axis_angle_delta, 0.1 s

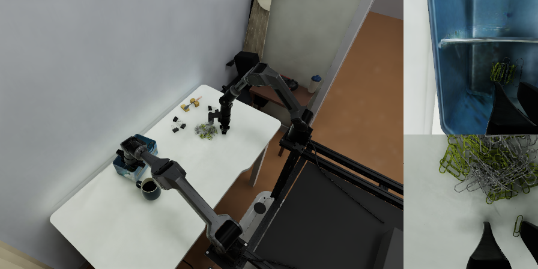R 369 -269 13, -3 3 -100, 55 -83 -4, 42. L 585 228 66, 28 -4 -96, -94 -21 -27, 24. Camera -98 575 1120, 38 -51 -77, -80 -60 0

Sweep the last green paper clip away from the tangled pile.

right position: -2.7 2.9 -0.1; rotation: 0.04 -0.05 1.00 5.5; gripper: 4.2
left position: -0.4 0.2 0.2; rotation: 0.13 0.99 0.02 1.1; gripper: 2.6
